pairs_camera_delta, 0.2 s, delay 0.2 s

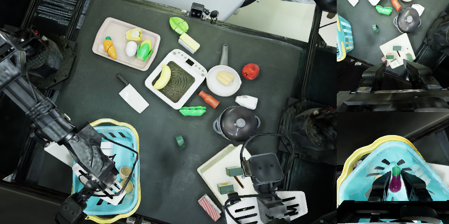R -208 222 651, -31 46 83, -77 -63 7, 27. L 175 183 500, -4 -7 100, 98 -21 2, 49. Camera 750, -1 -14 -99

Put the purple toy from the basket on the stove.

R: position x=+30 y=-54 z=-91 rotation rx=-0.5 ry=+0.5 rz=-1.0 grip=-12 | L: position x=+0 y=+0 z=+0 rotation rx=-0.1 ry=-0.1 rz=+0.0 grip=+1
